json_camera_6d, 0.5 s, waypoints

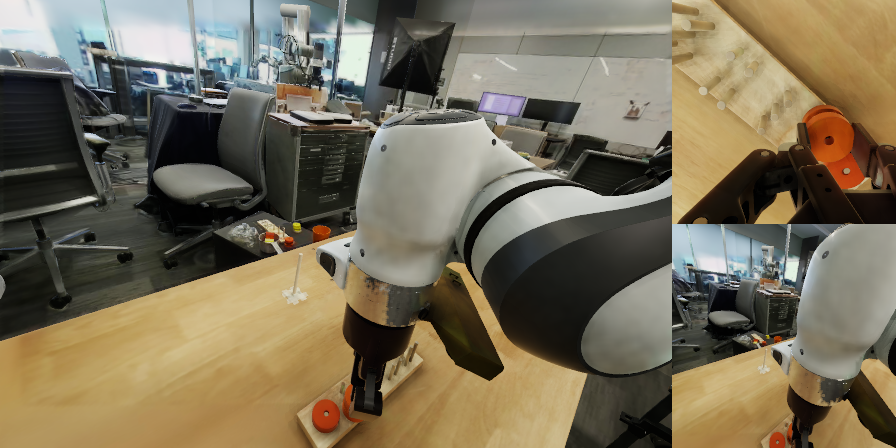R 31 224 358, -11 89 45, -15 43 -89, 36. Camera 399, 12 -89 -45
{"arm": {"position": [0.031, 0.224, 0.358], "rotation": [0.983, 0.167, -0.081, -0.147, 0.431, -0.890], "gripper": 0.036}}

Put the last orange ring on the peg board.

{"arm": {"position": [0.027, 0.228, 0.361], "rotation": [0.983, 0.169, -0.077, -0.143, 0.431, -0.891], "gripper": 0.000}}
